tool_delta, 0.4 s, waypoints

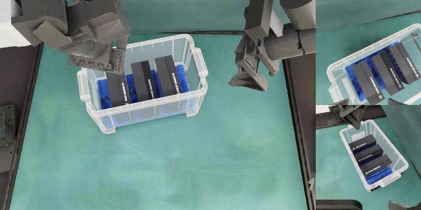R 165 513 294, -70 69 18, 26 1 97, 74. L -122 570 328, 18 87 45, 97 -7 -24, 70. Camera 806, 0 93 38, 100 0 0

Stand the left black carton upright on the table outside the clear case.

L483494547523487455498
